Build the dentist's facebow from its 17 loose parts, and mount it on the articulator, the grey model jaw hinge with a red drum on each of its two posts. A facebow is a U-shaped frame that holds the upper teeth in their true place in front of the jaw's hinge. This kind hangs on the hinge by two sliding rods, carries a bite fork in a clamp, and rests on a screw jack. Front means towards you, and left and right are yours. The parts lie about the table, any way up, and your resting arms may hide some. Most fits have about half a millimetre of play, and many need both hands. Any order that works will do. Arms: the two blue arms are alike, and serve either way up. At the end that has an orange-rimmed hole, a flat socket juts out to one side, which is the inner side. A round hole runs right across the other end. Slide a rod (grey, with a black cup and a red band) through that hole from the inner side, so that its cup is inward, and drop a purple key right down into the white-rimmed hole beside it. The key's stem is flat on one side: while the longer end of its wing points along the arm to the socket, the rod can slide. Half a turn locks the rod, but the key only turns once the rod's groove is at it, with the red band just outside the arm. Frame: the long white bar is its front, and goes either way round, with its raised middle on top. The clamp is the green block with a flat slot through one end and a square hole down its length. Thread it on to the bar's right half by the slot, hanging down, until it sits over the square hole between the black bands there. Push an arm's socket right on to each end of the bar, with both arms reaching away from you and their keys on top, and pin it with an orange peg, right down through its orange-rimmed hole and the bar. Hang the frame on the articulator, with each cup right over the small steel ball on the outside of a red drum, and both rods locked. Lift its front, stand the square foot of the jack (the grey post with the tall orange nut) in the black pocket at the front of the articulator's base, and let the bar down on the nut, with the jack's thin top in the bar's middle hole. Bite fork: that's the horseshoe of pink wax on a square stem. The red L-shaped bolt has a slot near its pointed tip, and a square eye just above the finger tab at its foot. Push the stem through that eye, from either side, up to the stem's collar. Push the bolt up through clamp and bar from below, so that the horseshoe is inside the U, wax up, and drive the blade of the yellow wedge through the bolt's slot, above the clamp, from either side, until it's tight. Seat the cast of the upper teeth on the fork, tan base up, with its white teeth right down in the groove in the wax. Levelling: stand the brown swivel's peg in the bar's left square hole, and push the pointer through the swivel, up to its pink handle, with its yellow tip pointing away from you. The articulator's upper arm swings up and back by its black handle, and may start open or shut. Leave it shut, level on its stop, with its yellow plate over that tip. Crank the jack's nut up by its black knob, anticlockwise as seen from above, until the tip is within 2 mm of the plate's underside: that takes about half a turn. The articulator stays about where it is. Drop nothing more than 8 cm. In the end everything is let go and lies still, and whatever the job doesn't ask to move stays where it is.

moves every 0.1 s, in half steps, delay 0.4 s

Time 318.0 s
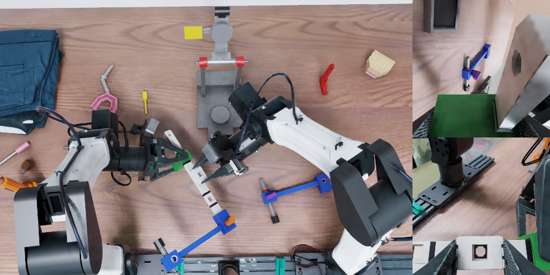C571 R497691291418527450447496585034 L487694303594535506533408520054

R499510496494500497490 L505514485491502496490
R499510496494500497490 L505514485491502496490
R499510496494500497490 L505514485491502496490
R499508496 L505514485492502499490
R499508496 L504512487494500499490
R498508498 L504510487
R500506498 L504510489
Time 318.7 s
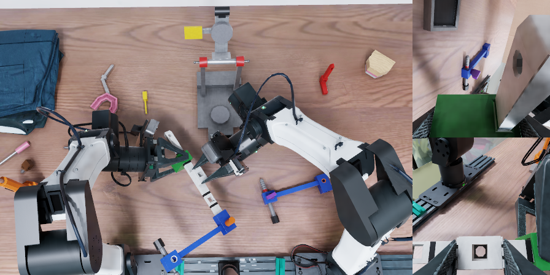C571 R497691290418527450447498585034 L487695303594534505532408522054

R500506500 L504508491
R498506500 L504508491
R498506502 L504508491
R500506500 L504508491
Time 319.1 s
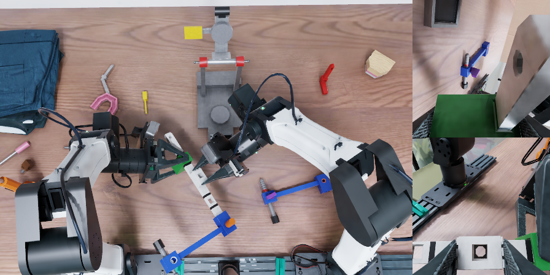C571 R497691290418527449447499585034 L487695302594533505531408523054

R500506500 L504508491
R500506500 L502508490
R498504502 L501506492
R498504502 L501506494
R498504502 L501506496
R500504502 L501506494
R500504502 L501506494
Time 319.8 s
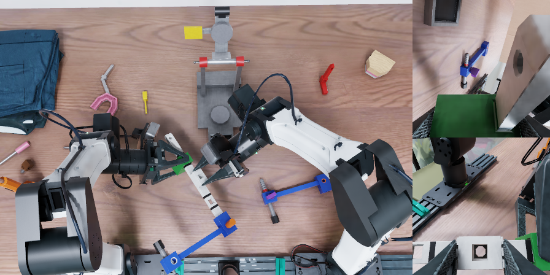C571 R497691289419527449447500585034 L488695302594532505530408524054

R500504502 L501506496
R498504502 L501506496
R500504502 L501506496
R500504502 L501506496
R500504502 L501506496
R500504502 L501506496
R500504502 L500502498
R500504502 L500500500500500500490
R498504502 L500500500500500500514
R500504502 L500500500500500500512
L500500502502500500508
hold
L498504502
L498504502
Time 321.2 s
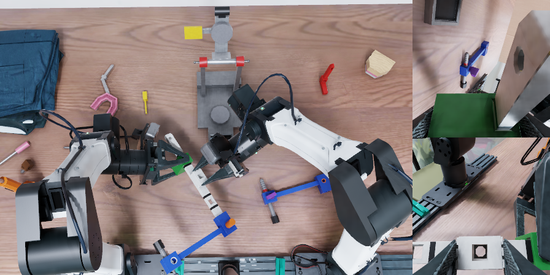C571 R497692290418527449447501585034 L488695302595531505529408525065

L498504502
L498504502
L498504502
L498504502
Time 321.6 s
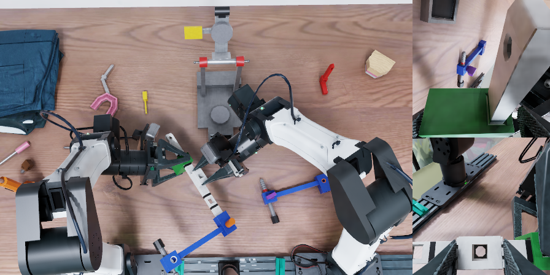C571 R497692290418527449447501585034 L488695301595530505528408526065

L498504502
L498504502
L498502502
hold
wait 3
